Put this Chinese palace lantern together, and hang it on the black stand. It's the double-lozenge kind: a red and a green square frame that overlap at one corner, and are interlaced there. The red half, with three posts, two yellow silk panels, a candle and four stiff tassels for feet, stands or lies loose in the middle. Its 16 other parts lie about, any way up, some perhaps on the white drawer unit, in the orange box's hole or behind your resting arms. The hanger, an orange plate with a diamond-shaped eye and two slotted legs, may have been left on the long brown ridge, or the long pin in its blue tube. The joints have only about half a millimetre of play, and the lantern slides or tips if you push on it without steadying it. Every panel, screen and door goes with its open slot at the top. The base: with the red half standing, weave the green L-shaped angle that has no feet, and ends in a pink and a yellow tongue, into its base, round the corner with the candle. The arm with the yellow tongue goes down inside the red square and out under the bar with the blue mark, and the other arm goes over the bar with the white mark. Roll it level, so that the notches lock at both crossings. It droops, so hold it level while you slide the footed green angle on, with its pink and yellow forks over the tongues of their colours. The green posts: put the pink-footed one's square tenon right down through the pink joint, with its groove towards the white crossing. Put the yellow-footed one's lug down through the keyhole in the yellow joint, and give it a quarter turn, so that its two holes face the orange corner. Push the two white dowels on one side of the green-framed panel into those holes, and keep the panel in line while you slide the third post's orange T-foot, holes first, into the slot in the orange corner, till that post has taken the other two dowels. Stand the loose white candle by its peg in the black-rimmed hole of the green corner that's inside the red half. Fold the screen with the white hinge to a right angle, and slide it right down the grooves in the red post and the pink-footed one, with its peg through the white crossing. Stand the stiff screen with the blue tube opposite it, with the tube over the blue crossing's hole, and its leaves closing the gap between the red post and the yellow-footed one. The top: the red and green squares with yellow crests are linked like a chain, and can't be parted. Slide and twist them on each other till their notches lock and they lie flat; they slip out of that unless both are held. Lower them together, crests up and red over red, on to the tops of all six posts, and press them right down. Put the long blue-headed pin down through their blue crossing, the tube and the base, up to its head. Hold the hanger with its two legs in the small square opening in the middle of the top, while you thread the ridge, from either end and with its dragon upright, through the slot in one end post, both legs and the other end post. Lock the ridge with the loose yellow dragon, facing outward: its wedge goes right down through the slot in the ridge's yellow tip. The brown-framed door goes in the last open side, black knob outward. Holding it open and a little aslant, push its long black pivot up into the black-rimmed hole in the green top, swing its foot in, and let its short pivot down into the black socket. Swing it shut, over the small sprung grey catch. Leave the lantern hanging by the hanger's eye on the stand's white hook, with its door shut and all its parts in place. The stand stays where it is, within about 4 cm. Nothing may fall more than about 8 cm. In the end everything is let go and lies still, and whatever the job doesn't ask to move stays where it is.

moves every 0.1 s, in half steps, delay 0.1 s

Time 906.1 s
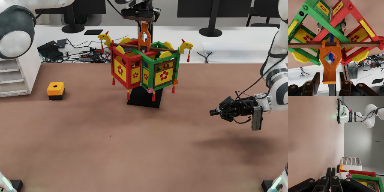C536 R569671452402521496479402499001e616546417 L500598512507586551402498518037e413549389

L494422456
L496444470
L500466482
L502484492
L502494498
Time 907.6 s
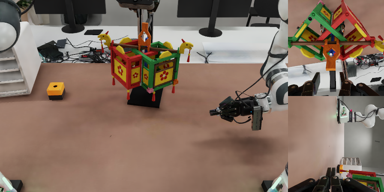C536 R569671452402521496479402499001e616546417 L499587506508586551402499517037e408546387

hold
hold
hold
hold
hold
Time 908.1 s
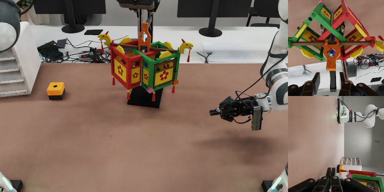C536 R569671452402521496479402499001e616546417 L499587505508586551402499517037e408546387

hold
hold
hold
hold
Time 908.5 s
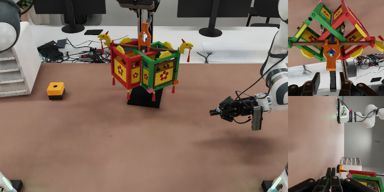C536 R569671452402521496479402499001e616546417 L499587505508586550402499517037e408546387

hold
hold
hold
hold
hold
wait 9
done
